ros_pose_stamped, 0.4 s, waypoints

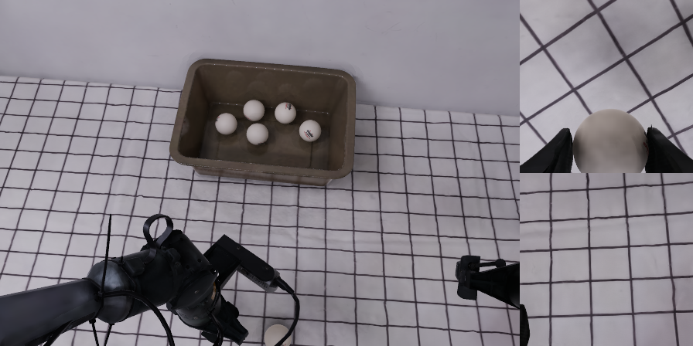R 274 -293 144, 49 1 -87, 1 -100 -1, 100. L 192 100 69, 3 -5 -100, -50 -87 3, 39. Camera 2 8 815, 50 5 -86, 11 -99 0
right_pose: {position: {x: 0.2736, y: -0.2926, z: 0.1437}, orientation: {x: -0.968, y: -0.005, z: -0.251, w: 0.004}}
right_gripper: {position: 0.1001}
left_pose: {position: {x: 0.1918, y: 0.1003, z: 0.0687}, orientation: {x: 0.966, y: -0.258, z: 0.023, w: 0.020}}
left_gripper: {position: 0.0389}

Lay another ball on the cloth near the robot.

right_pose: {position: {x: 0.2734, y: -0.2928, z: 0.1437}, orientation: {x: -0.968, y: -0.005, z: -0.251, w: 0.003}}
right_gripper: {position: 0.1003}
left_pose: {position: {x: 0.1832, y: 0.0992, z: 0.0290}, orientation: {x: 0.961, y: -0.277, z: -0.003, w: 0.002}}
left_gripper: {position: 0.0349}
